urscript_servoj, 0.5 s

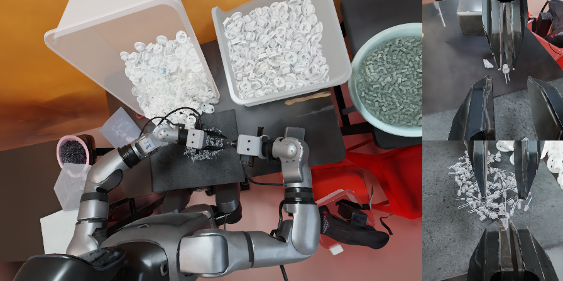R joints 8 -62 -4 4 35 -9 73, 197 -212 89, 26 80 -53, 95 -32 -1, 4. L joints -77 16 -86 26 -57 -1 -37, 208 -178 96, -31 -87 -38, -94 33 1, 24. Camera 181 -269 696, 7 20 -98, -20 -96 -21
servoj([0.1483, -1.0743, -0.0713, 0.0712, 0.6072, -0.1648, 1.2724]) # right
rq_move(243) # right
servoj([-1.3455, 0.2707, -1.5033, 0.4512, -0.9932, -0.0116, -0.6515]) # left
rq_move(178) # left

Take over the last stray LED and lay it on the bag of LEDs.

rq_move(255) # right
servoj([-1.3438, 0.2368, -1.5068, 0.4809, -0.9892, -0.0092, -0.6423]) # left
rq_move(189) # left
